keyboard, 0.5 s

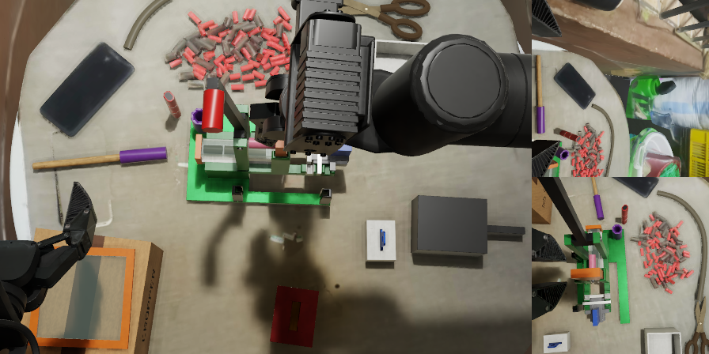R 28 756 206, -11 99 9, 99 12 -7, 25. L -258 754 154, -3 55 83, 100 -2 5, 108. Camera 1005, 0 98 21, 100 0 0

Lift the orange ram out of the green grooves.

R> a3 f25 w12 k1 q1 l4 x1
